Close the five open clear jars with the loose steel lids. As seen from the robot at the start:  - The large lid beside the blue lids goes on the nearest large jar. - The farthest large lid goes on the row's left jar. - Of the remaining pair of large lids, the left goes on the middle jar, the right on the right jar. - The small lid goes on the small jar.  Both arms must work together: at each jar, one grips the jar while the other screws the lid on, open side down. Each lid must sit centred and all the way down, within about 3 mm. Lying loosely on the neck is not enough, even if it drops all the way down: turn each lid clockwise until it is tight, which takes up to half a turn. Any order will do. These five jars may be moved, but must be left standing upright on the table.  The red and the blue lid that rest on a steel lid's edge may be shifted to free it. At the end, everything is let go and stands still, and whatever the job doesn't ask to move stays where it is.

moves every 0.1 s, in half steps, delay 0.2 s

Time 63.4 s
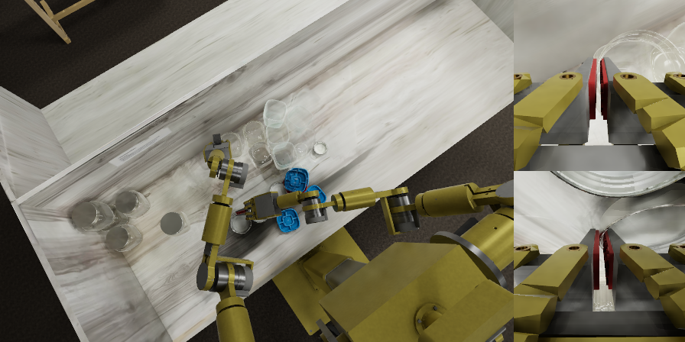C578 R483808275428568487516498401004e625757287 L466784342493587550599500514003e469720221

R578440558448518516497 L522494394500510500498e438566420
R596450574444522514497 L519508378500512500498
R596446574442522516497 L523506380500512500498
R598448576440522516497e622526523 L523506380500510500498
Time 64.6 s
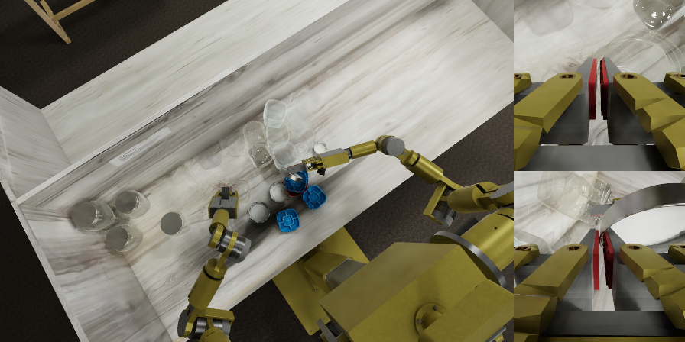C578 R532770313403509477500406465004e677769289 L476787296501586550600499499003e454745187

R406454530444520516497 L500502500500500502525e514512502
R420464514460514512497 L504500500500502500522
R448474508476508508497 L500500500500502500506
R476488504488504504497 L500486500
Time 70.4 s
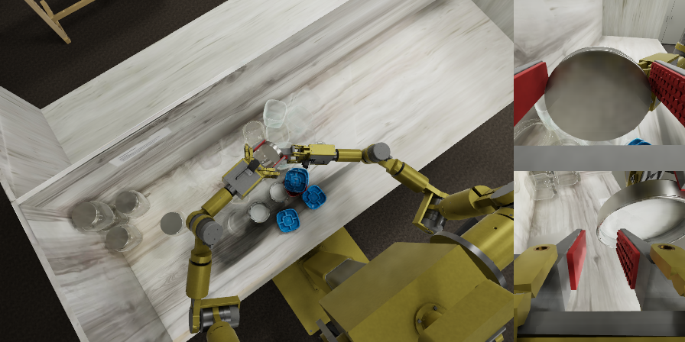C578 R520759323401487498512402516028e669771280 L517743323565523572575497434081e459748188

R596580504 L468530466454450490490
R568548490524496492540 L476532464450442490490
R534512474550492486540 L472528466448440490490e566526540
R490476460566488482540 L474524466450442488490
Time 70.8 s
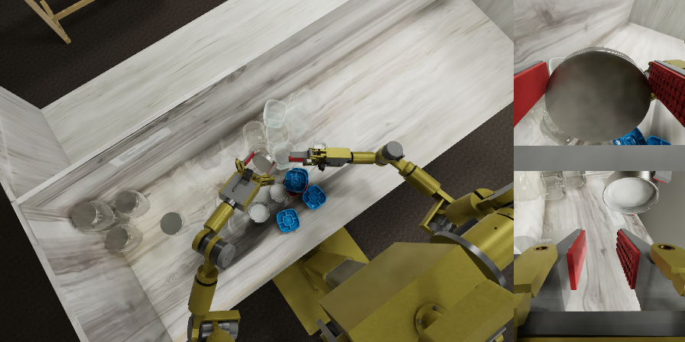C578 R535769322401488496511401512032e677771276 L509748317547539579588479458080e460751183

R458464454574486480528 L478522468452444488490
R446486450578484482516 L480522468452446488490
R444520452576484480508e452502526 L478520470452446488490
R444548452574484480500e438506502 L478522472452446490490
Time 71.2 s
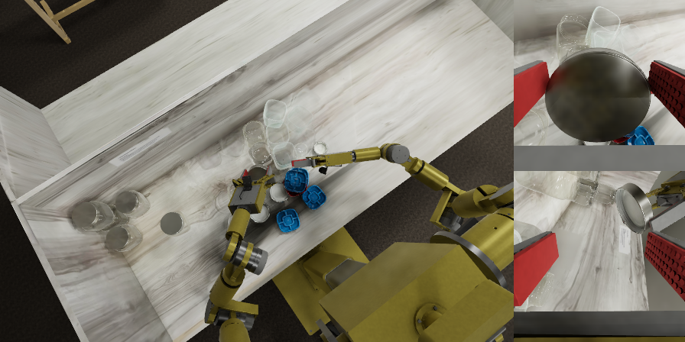C578 R530767313402509485498410457080e680769285 L503756307515571569591463518080e474750199

R442560454574486482500 L480522470452446490490
R444568452574486480500 L478524468450444488490e516422574
R444568450574484480500 L478524468450444486490e502416564
R442566452574484480500 L470524468450446490490
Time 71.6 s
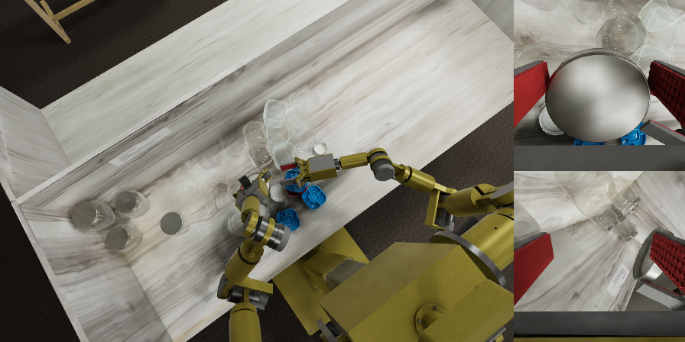C578 R519780304407534488493448415081e669770285 L499763300499592539570473566080e483738216

R442568452574486480500 L476526468450446488490
R448556464548490488500 L478532478462460490490
R456546478522494494500 L480540490476474494490e472458512
R470534494510498498500 L486532498490488498490e458476498
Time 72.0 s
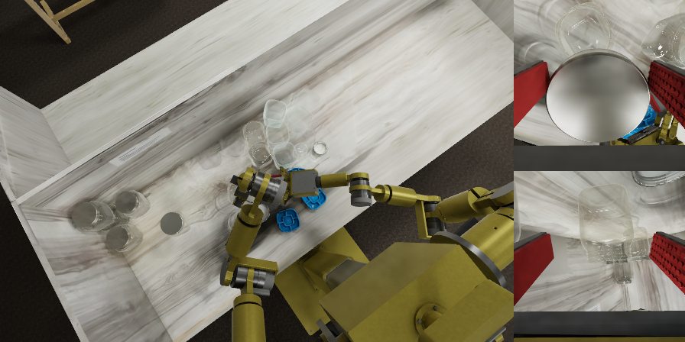C578 R507794295413549499499495400081e656770279 L492769293497600505539497592080e484724226

R478522498 L480522498
R490510500e494496516 L492512500
Re500498516 L498504500
hold
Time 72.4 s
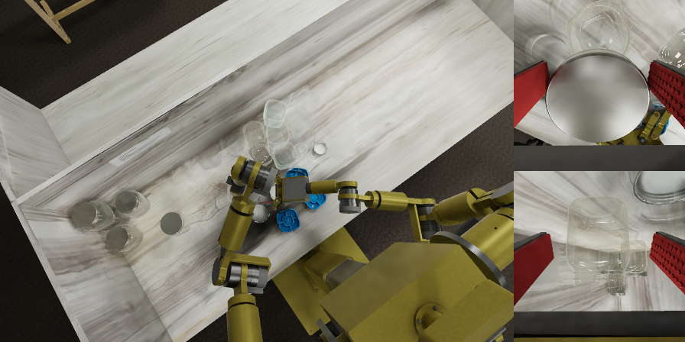C578 R502800295413550500499499400081e652770277 L490774293499600500533501594080e480720227

hold
hold
R490504500 L498504500
R482506500 L496508502
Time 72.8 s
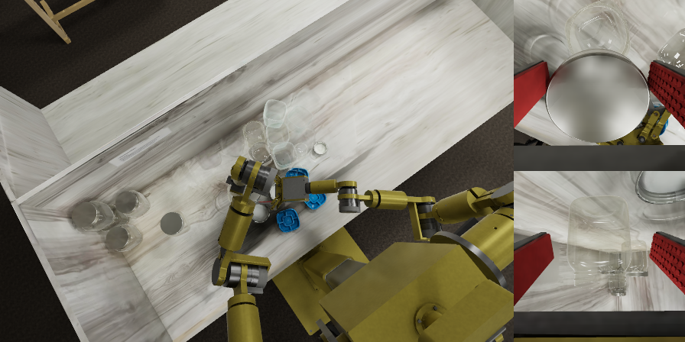C578 R503800295413550500499499400081e652770278 L490774293499600500533501594080e480720227

R468512500500504498500 L492516502502500498490
R454516500 L488520502e460498486
R456510498e464486518 L484526502502498500490e454494486
R466504502e474488528 L478524504
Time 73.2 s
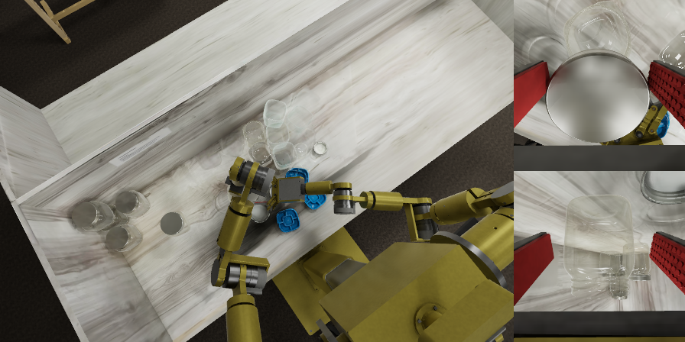C578 R496802294414551502498500400081e647768278 L489778293500600500533500594080e478721225

R472504502 L484524502502500500490
R474504502 L486522502504500498490
R480500500 L488518502e474498488
R488500500e494494522 L492512502e476488494
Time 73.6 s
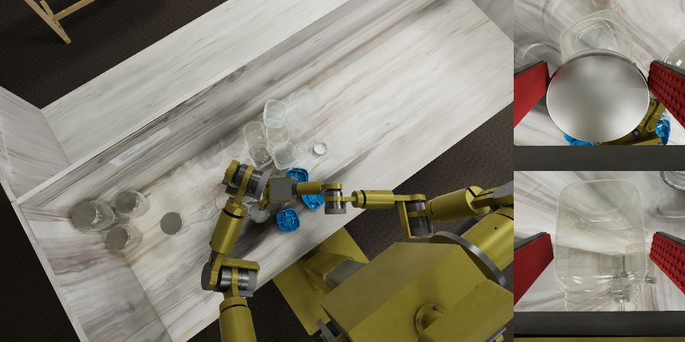C578 R490803295414551502498500400081e642766281 L486782294500600502533498594080e473721223

R494500500498502500487e500496522 L492504500
R500502502500500500487
R500500500500500500488
R500500500500500500489
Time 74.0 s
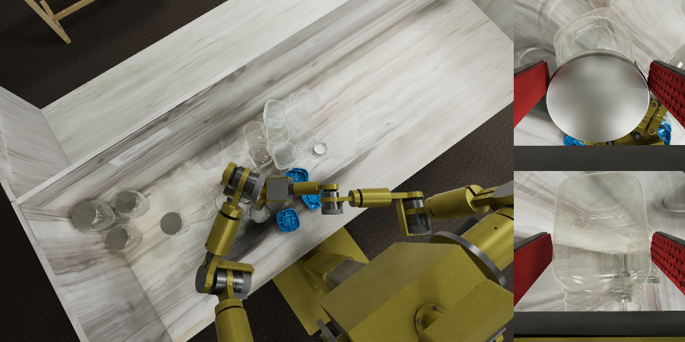C578 R488803295414550502497499400080e639765283 L484784294500600503533497594080e470721222

R500500500500500500489
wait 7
L494502502
L488502502
L478504506
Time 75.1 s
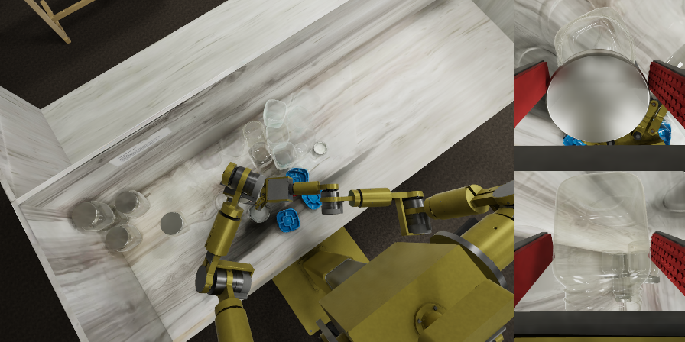C578 R488803295414550502497499400080e640765283 L484784295500600503533497594080e470721222

L470506510
L470508508e482480500
L472510508e482482498
L482514504
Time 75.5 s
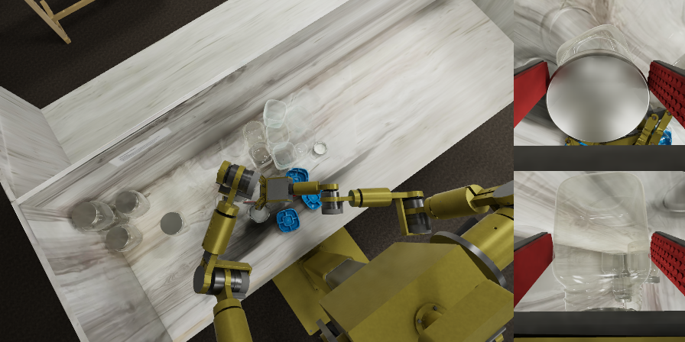C578 R488803295414550502497499400080e640765283 L479786296501600504533496594080e468719222

L494516500
L500512498
L500508500
L500504500
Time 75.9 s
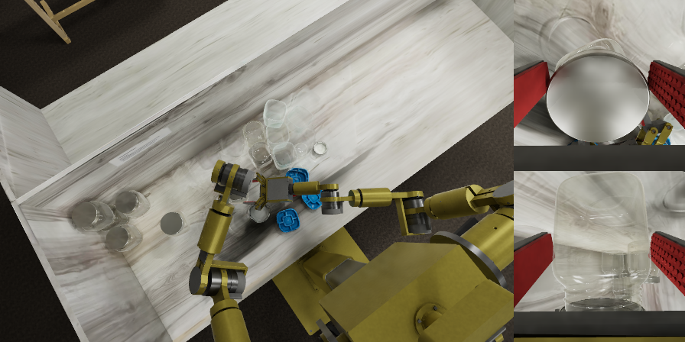C578 R488803295414550502497499400080e640765283 L477788297500600504532497595080e466718221

hold
hold
hold
hold
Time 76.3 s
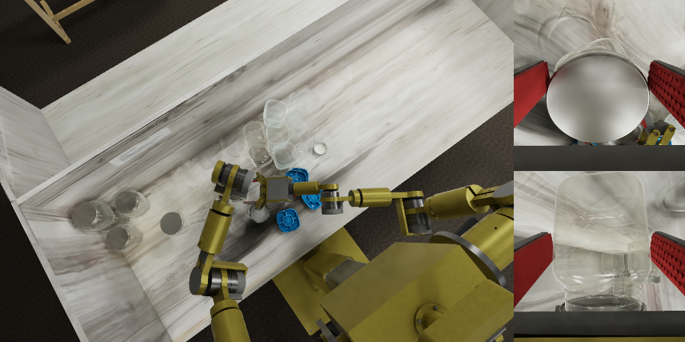C578 R488803295414550502497499400080e640765283 L477789297500600504533496594080e466718221

hold
L500502500
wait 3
L500506500
L500506502
L500504500
L500504500
L500504500
L500504500
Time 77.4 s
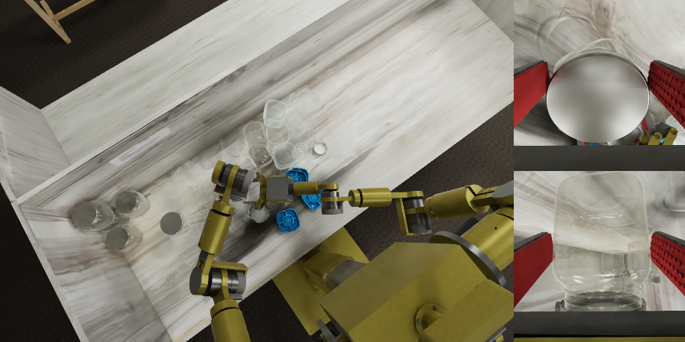C578 R488803295414550502497498400080e640765283 L477790297500600504533497594080e466719221

L502504502500510500490
L502504504500520500490
L504502506500530500490
L504502506500538500490
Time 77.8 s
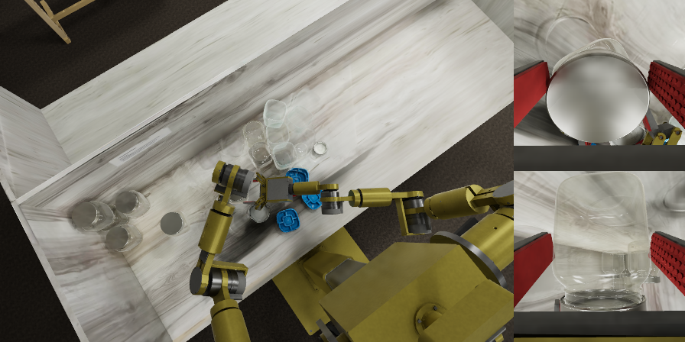C578 R488803295414550502497499400080e640765283 L477791297501600503540497592080e466718221

L504502508500538500490
L504504508500536500490
L506502506500538500490
L506502506500538500490
